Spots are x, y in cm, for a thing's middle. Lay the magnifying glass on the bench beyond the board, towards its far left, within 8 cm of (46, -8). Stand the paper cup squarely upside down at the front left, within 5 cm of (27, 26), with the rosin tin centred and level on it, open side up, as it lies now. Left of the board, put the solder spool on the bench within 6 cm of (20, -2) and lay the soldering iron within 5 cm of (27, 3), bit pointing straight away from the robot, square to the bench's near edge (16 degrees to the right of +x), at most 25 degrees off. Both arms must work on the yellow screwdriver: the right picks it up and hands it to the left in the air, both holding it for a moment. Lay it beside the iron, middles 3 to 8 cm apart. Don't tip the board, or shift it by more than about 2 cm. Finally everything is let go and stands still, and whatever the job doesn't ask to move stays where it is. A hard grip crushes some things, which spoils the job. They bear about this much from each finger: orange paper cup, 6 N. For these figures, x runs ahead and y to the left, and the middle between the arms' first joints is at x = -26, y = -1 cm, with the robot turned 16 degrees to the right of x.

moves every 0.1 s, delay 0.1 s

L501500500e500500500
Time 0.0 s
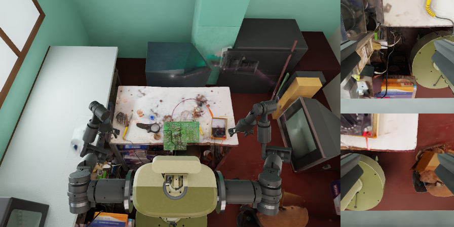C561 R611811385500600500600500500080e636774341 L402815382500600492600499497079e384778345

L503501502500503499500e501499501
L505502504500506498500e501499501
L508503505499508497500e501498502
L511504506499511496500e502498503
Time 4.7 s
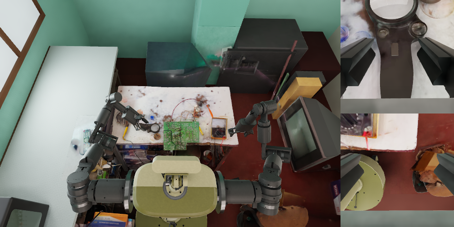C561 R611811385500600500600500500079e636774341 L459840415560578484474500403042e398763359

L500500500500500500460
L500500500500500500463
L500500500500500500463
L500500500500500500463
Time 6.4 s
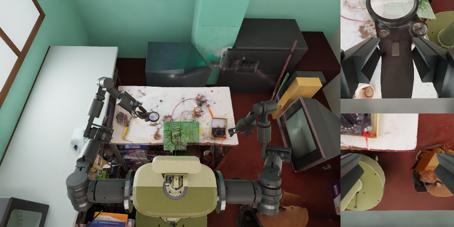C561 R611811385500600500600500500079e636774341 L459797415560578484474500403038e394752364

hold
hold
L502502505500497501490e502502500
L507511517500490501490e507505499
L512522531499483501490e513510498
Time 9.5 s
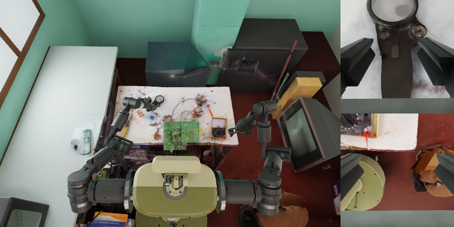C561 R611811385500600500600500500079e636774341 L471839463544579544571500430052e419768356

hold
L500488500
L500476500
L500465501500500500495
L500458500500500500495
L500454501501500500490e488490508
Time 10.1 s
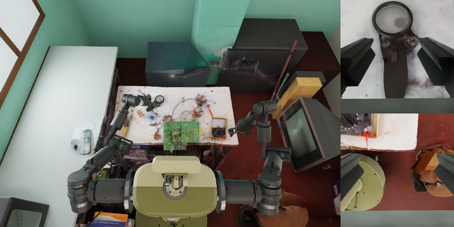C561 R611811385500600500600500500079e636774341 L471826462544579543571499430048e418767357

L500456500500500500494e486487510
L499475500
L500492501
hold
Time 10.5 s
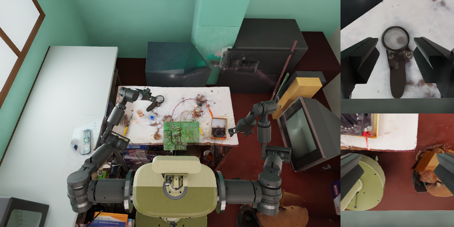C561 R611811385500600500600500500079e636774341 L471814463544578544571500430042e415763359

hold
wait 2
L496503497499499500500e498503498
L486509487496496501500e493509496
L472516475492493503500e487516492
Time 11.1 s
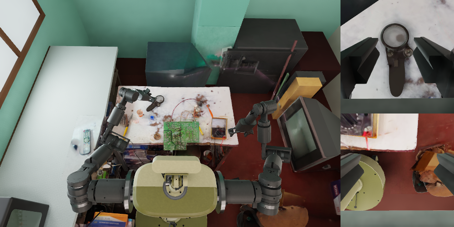C561 R611811385500600500600500500079e636774341 L469815461542580543573498432042e413766358

L460523462488491505500e482521488
L451527452486488506500e478524485
L445527443485486507500e475527481
L442526436485485509500e474527478
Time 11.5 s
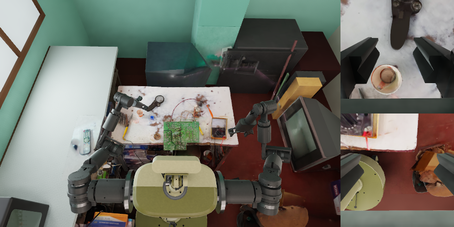C561 R611811385500600500600500500079e636774341 L449825441529590532584492447042e405775352

L442522434486484510500e474525477
L447517436489486510500e476522477
L454512444491488509500e479518479
L465509456493490507500e484512484
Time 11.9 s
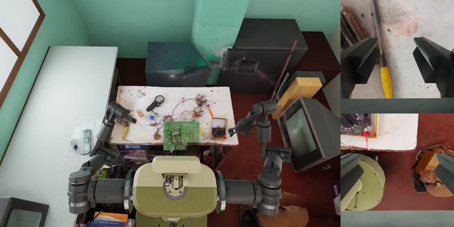C561 R611811385500600500600500500079e636774341 L427832415510597520595497468042e396783344

L479504473496494504500e491507490
L492502490e497503496
L499500499
L500500500
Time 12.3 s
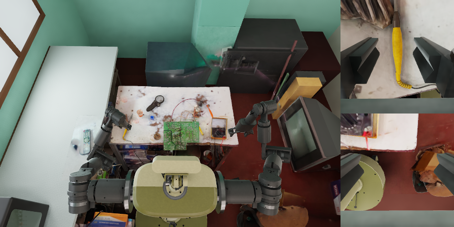C561 R611811385500600500600500500079e636774341 L421833408506598517596499473042e393786340

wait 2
L500504500500499500489
L501508499500497500489
L501512499500498500492
L501514499
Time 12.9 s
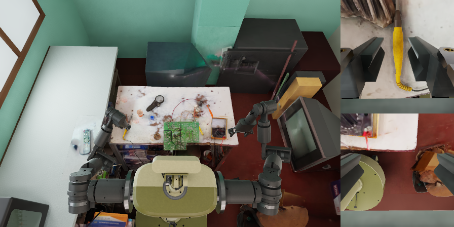C561 R611811385500600500600500500079e636774341 L421836408505598517597499476029e393787339

L500514500
L500509500
L499505500
L500502500500500500471
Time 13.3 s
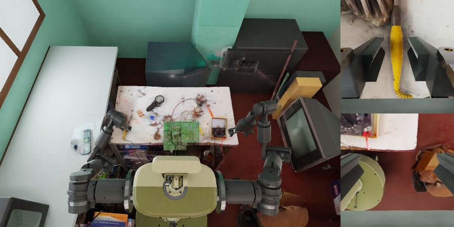C561 R611811385500600500600500500079e636774341 L422840408505598517597499476029e393788338

L500501500500500500471
L500500500500500500481
L500500500500500500488
L500500499500500500488
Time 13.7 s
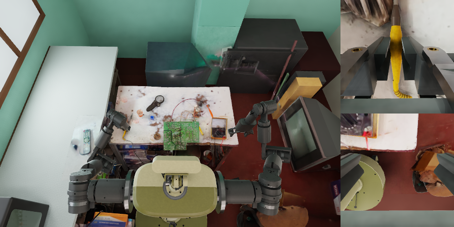C561 R611811385500600500600500500079e636774341 L422840408505598517597499476013e393788338

L500500499500500500488
L508489495
L516478491
L516467492
L512458494
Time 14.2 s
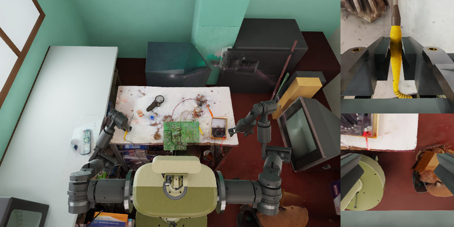C561 R611811385500600500600500500079e636774341 L426833405505599517597499476013e397787340

L512455494
L512455494
L511455495
L511454495
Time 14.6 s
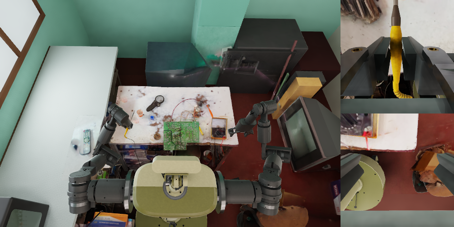C561 R611811385500600500600500500079e636774341 L430814402505599517597499476013e402781347

L507473497
L503492500
hold
hold
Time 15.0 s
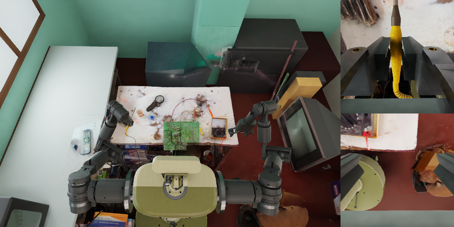C561 R611811385500600500600500500079e636774341 L433807402505598517597499475013e406777351

hold
L514516502499497500490e509507495
L546551506499489500490e528520483
L569575505500486500490e542528472
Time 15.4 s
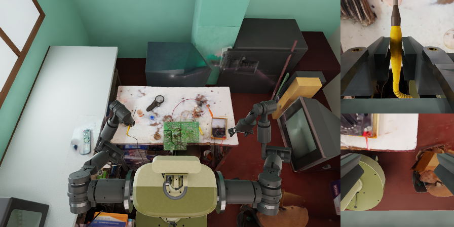C561 R611811385500600500600500500079e636774341 L441816404504598517599499484013e411779348

L557561500501490500490e535522475
L525526498500496500490e516509488
L505505500
hold
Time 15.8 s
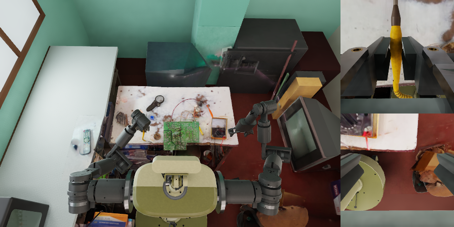C561 R611811385500600500600500500079e636774341 L455832403502599517600499493013e420786342

hold
hold
hold
hold
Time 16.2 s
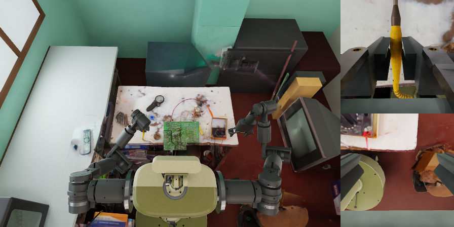C561 R611811385500600500600500500079e636774341 L455832403502599517600499493013e420786342

L500505500
L500511501
L500514501501501500490
L499515500e483503500
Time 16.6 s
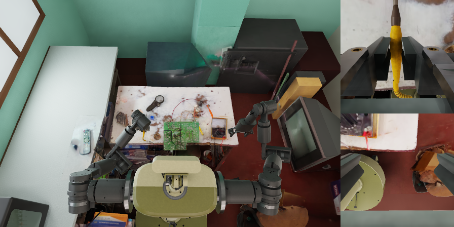C561 R611811385500600500600500500079e636774341 L455835404502598518600499492013e418786341

L499515499e482501502
L499510500
L500505500
L500504500
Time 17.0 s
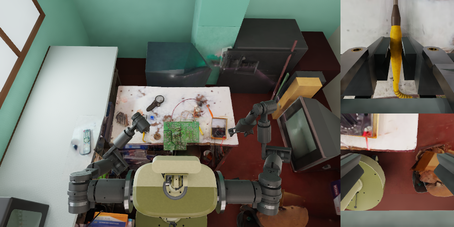C561 R611811385500600500600500500079e636774341 L455839404502598518600499492013e414787341

L500503500500500500519e493498503
L500501499500500500519e494497504
L500500499500500500517
L500500500500500500505
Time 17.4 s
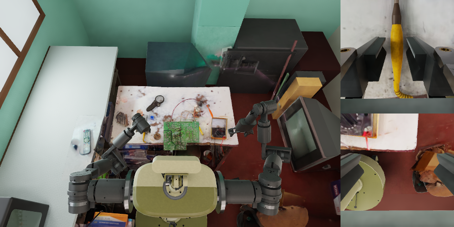C561 R611811385500600500600500500079e636774341 L455841403502598518600499492029e413787342

hold
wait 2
L500488500
L500476500
L500465501500500500511
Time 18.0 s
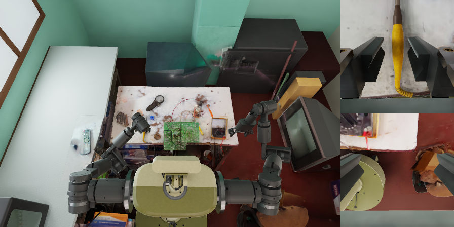C561 R611811385500600500600500500079e636774341 L455836403502598518600500491029e414785344

L500459501500500500511
L501456501500500500518e501477521
L501457500500500500513e499475522
L499456501501500500518
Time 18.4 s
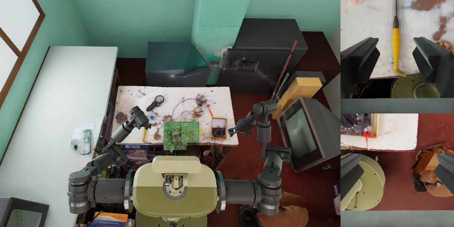C561 R611811385500600500600500500079e636774341 L455818403502598517600499492047e416777351

L500456501500500500513
L501456500500500500519
L501456500500500500513e500468519
L500475500500500500509e494479513
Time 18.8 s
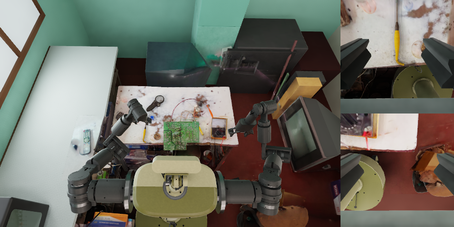C561 R611811385500600500600500500079e636774341 L456800403502598517600499492067e418768357

L499493501
hold
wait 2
L500501502e500501499
L501506506502497499500e499505497
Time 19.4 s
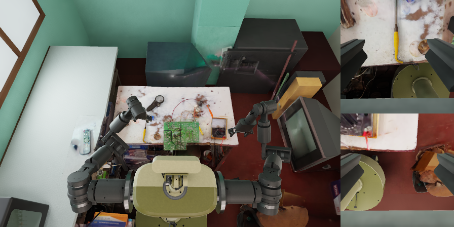C561 R611811385500600500600500500079e636774341 L455798404502598518600500492068e417764359

L501512512504494498500e498511494
L500518518505491497500e498515492
L499522523507489497500e498518489
L496525528509487497500e497522486
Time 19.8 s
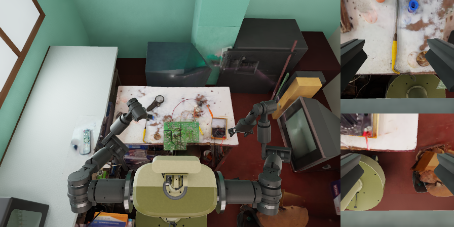C561 R611811385500600500600500500079e636774341 L456804411503596526600495504068e416770356

L492528531510486497500e497525483
L487530533512486498500e497527480
L482530535514486499500e496528477
L478528534515487501500e496528474
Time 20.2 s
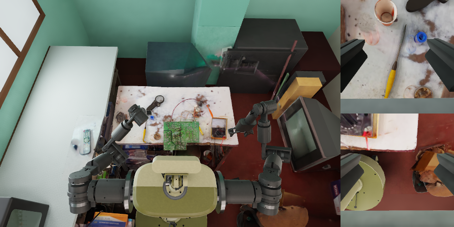C561 R611811385500600500600500500079e636774341 L451816426500590544597489524068e415781347

L475525531516488503500e497528472
L474522528517490504500e496528469
L474518523518493505500e495527466
L477514518518496506500e495526464
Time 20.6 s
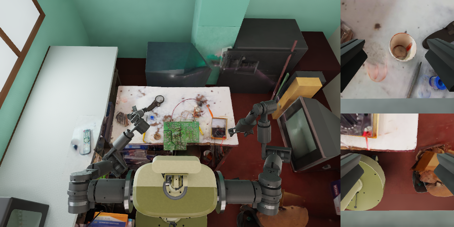C561 R611811385500600500600500500079e636774341 L440825439487576564593486535068e413792335

L482510513517499507500e495523464
L488506508516502508500e496520464
L495503503515504509500e496518465
L502502498514506509500e496515466
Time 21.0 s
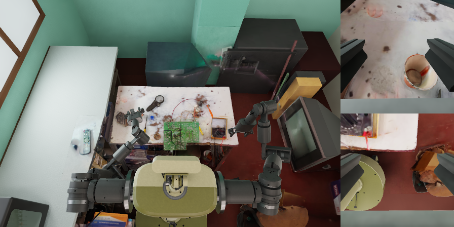C561 R611811385500600500600500500079e636774341 L435827443481556581595488530068e411800320

L508502495512507508500e496513467
L513503492510508508500e497510470
L517502490509509507500e497508472
L517503488507508506500e497506476
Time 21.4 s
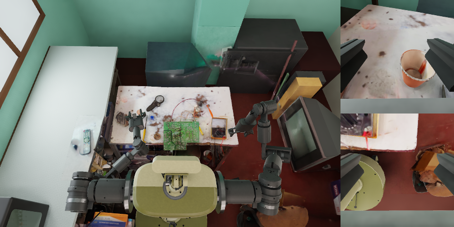C561 R611811385500600500600500500079e636774341 L440827440486540591598495518068e410805308

L516503489505507505500e498504481
L513503492503506504500e499503486
L508502495502503502500e499502492
L503501498e499501497
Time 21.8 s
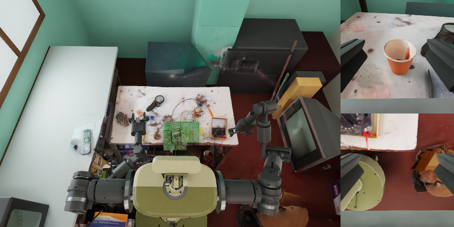C561 R611811385500600500600500500079e636774341 L445828437491534594600499510068e409807302

hold
hold
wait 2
L501503502500500500492
L502506505500500500492
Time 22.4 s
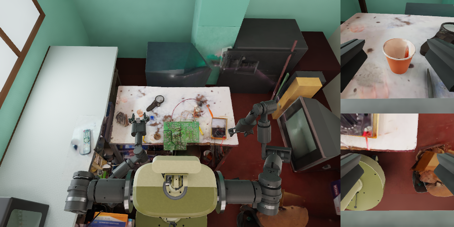C561 R611811385500600500600500500079e636774341 L445829437491534594600500510067e409807302

L502507506499501500493
L502505506
L501506504500500500495
L500506504500500500495
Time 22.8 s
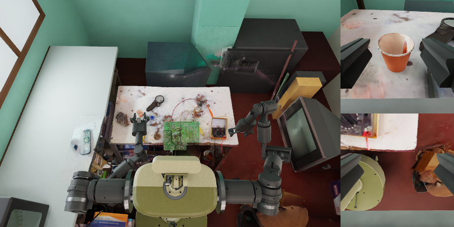C561 R611811385500600500600500500079e636774341 L446833439492535593600500509059e409806304

L500505504e494498508
L499504503e493498509
L499504503
L500503502
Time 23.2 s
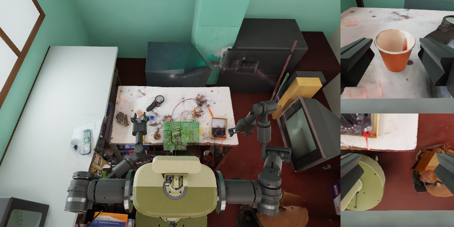C561 R611811385500600500600500500079e636774341 L446834440492535593600500509054e407806306

L500503502
L500503502
L500503502
L499502502
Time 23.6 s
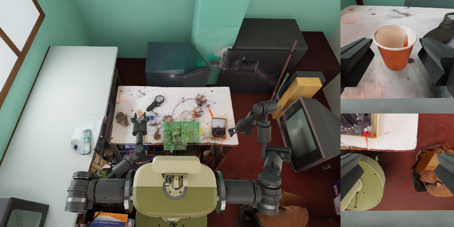C561 R611811385500600500600500500079e636774341 L446836441492535593600500509054e407806306

L499502502
L500502502
L500502501
L500501501
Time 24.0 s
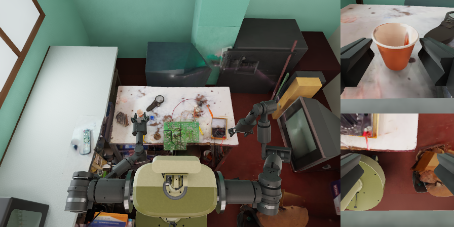C561 R611811385500600500600500500079e636774341 L446837441492535593600500509054e407805307

L500502501e496498506
L500502502e496498506
L500502502
hold
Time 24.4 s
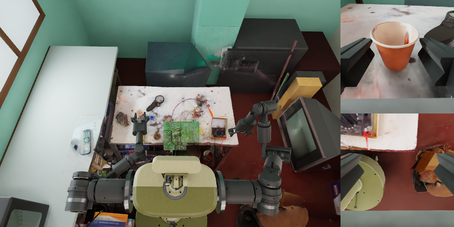C561 R611811385500600500600500500079e636774341 L446838442492535593600500509054e406805308

L500501501500500500495
L499501501500500500495
L500501501
L500501501
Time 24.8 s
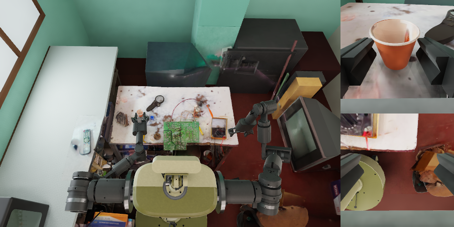C561 R611811385500600500600500500079e636774341 L446838442492535593600500509049e406805309

hold
hold
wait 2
L500500500501500500493
L500500500500500500493
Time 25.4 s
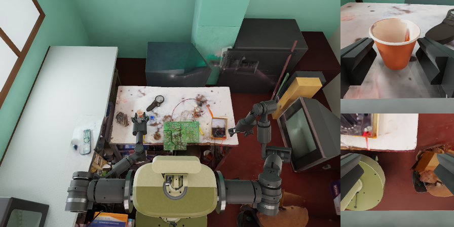C561 R611811385500600500600500500079e636774341 L446838442492534594600499509048e406805309

L500500500500500501494
hold
hold
hold
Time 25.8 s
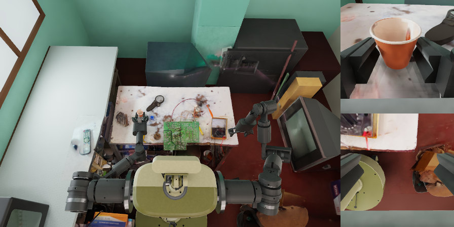C561 R611811385500600500600500500079e636774341 L446838442492534594600500509042e406805309

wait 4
L500500500500500500506
L500500500500500500506
L500500500500500500505
hold
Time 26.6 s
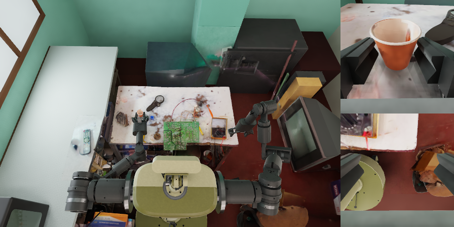C561 R611811385500600500600500500079e636774341 L446838442492534594600500509045e406805309

hold
hold
L500500500500500500495
L500501500500500500495
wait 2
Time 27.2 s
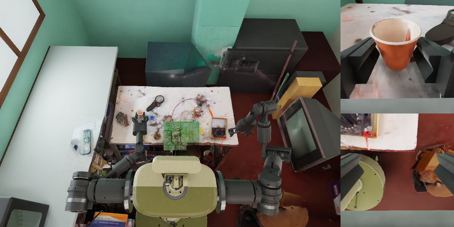C561 R611811385500600500600500500079e636774341 L446838442492534594600500509042e406805309

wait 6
L500493500
L500486500500499499500
L500477500
L500470500
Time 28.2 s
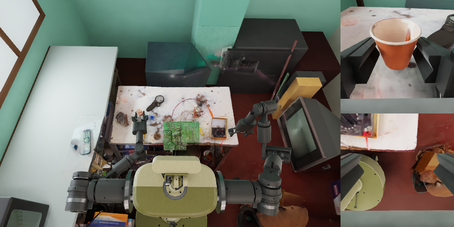C561 R611811385500600500600500500079e636774341 L445833443491534594600500509042e407805309

L500467500
L500467500
L500466500
L500466500
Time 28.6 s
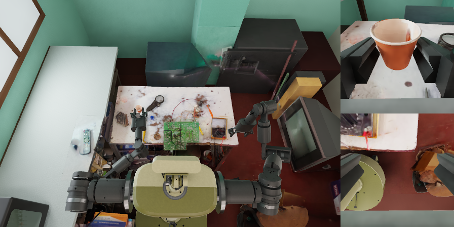C561 R611811385500600500600500500079e636774341 L445819443491534594600500510042e408805310

L501481500
L501495500e496499505
Le495499504
hold
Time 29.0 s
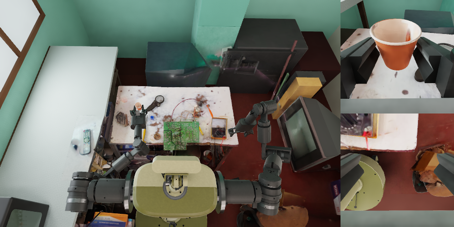C561 R611811385500600500600500500079e636774341 L446813443491534594600499510042e408804312

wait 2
L498500500500500501500e499500499
L494499499501500504500e499501497
L488498499501500509500e500502494
L483498498501500514500e501503490
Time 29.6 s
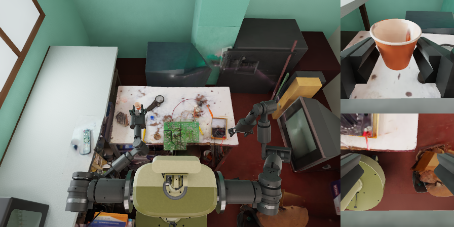C561 R611811385500600500600500500079e636774341 L443812443489532594599506510042e408804311

L478497496502500517500e501504487
L474497494502500521500e501504484
L471497493501499525500e502504482
L470496490501499528500e503504480
